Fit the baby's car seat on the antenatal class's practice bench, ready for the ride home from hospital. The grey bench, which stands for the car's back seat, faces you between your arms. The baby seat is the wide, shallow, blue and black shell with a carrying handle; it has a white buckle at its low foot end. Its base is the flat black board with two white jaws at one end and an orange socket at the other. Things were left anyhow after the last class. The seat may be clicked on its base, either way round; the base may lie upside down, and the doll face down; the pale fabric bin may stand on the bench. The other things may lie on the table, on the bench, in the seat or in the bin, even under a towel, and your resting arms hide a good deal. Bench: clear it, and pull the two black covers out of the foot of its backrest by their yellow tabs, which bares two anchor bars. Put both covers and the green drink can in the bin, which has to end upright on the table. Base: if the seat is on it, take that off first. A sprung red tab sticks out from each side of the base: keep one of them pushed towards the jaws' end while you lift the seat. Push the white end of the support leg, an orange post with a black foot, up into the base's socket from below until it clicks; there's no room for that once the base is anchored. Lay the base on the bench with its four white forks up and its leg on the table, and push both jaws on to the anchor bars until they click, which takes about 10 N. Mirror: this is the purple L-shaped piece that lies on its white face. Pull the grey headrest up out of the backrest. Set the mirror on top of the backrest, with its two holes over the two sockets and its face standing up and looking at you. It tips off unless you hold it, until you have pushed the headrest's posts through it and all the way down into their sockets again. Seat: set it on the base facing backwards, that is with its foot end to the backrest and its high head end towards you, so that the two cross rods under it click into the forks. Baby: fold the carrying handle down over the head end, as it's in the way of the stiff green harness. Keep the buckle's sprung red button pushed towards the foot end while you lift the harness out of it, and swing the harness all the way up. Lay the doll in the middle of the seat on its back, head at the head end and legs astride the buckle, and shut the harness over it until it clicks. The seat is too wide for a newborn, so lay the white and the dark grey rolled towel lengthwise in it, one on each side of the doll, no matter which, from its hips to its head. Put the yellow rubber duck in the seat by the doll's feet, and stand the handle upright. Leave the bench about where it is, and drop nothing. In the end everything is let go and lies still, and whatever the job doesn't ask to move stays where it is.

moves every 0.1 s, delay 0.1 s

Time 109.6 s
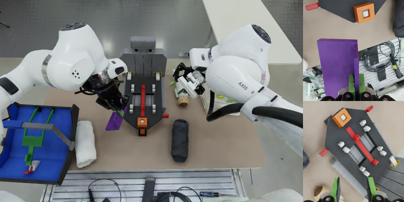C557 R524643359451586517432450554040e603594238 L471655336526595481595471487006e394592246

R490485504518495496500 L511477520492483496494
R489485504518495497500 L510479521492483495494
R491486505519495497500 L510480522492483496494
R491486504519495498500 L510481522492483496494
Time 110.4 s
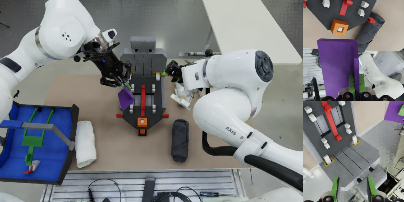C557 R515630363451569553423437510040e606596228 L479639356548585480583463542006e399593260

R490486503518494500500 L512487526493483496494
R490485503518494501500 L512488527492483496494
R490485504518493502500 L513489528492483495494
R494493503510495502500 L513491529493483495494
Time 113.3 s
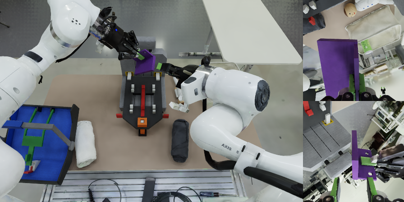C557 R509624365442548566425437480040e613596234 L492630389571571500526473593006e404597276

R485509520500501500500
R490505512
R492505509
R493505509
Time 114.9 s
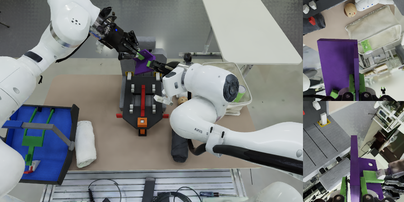C557 R499631377443548567425437481016e603593247 L492630389571571500526474593006e404597276

R501500501500501500487
R501500501500501500487
R501500501500500500487
hold
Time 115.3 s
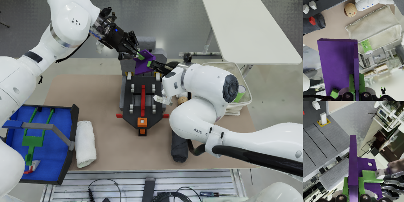C557 R499631377443547567425437481013e602593247 L492630388571571500526473593006e404597276

hold
hold
hold
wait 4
L499500500500500500524
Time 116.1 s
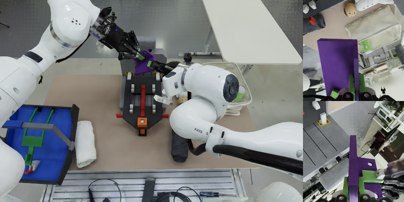C557 R499631377443547567425437481013e603593247 L492630389571571500526473593006e404597276

L499500500500500500524
L499500500500500500524
R496498498 L501501499500500500514
R496498498 L492491500500500500505
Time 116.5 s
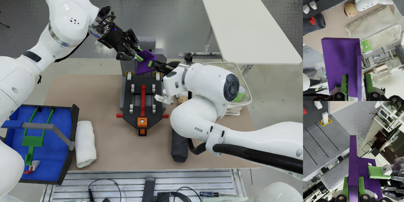C557 R500631377443548567425437481013e603593247 L491630388571571500526474593028e404597275

L480480501
L475475500
R500505496493504502490 L477480502504503500500
R501510492485508505490 L481485505509506499500
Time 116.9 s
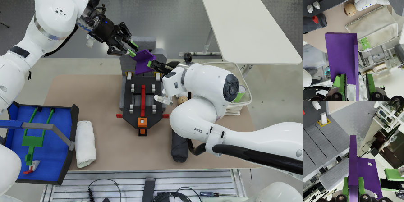C557 R499631377443548567425436483013e602593247 L484622389571571501527472592030e402597274

R502513493482509506490 L484491508514508499500
R503511498484508507490 L487495508516509498500
R502514505484508507490 L493501510517510498505
R501513509483507507490 L493503512517510498505
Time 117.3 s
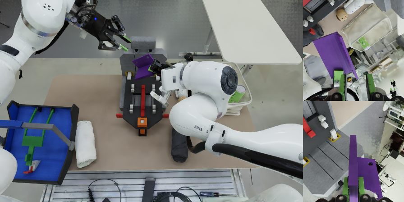C557 R500637375446559561431428509013e601593245 L478619392572569507537454580030e401596273

R500510512483507507490 L491502512517510498506
R501508512484507508490 L492502511517509498500
R500509512484506509490 L493503511517509498500
R500509512484506509490 L494504511517510498500
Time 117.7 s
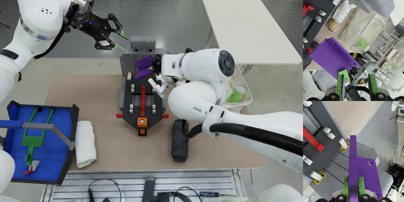C557 R500641380446567551442426534013e598593251 L474620397574566513547435560036e400596272

R500506514484505510490 L494504511517510498505
R499505514484505510490 L495505513517510498505
R499506514484505511490 L496505513517509498505
R500506514484505510490 L496506513516510498500
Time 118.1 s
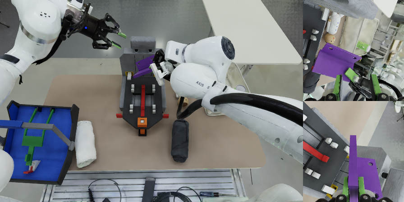C557 R501644386440570540456430556013e595593258 L472621401578561518553422533041e399596273

R499505514484504511490 L496506513517510498500
R499503515484504512490 L496506513517510498500
R500503516485504513490 L497506513517509498505
R499504515485503512490 L498507512517510498505
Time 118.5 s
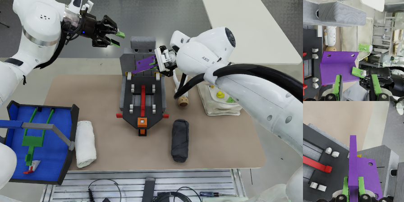C557 R501646392432567528472440575013e592595266 L470624406581555521555417505043e399597275

R499503515486502513490 L498508513517510498505
R499501517486502514490 L498508513517510498500
R500501517486502514490 L498506512517510498500
R499501516486502514490 L498506512517510498500
